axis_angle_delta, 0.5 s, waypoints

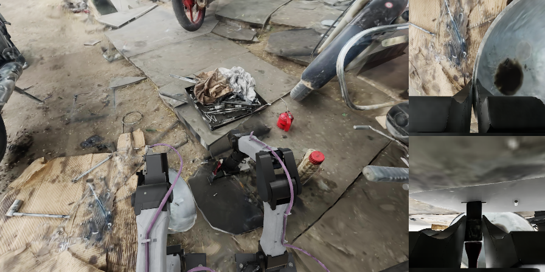R 338 2 8, -12 40 -91, -95 -32 -1, 24. L 191 274 160, 44 55 -71, 23 -83 -51, 4. Camera -53 64 763, 64 -2 -77, -2 -100 1

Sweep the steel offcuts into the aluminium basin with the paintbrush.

right position: -1.4 2.9 -0.3; rotation: -0.15 -0.08 0.98 14.1; gripper: 0.0
left position: 0.0 0.0 0.0; rotation: 0.27 0.88 -0.39 0.1; gripper: 0.0
